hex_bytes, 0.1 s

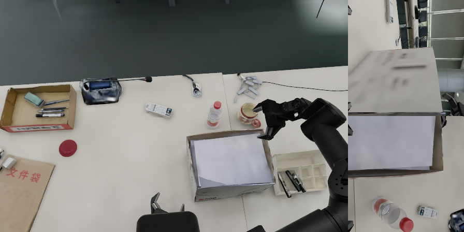R 306 1056 407, -62 79 -2, -5 -1 100, 107. L -26 1235 154, 41 10 91, 91 0 -41, 107. Camera 1325, -1 92 39, 100 2 0

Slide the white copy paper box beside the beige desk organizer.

done
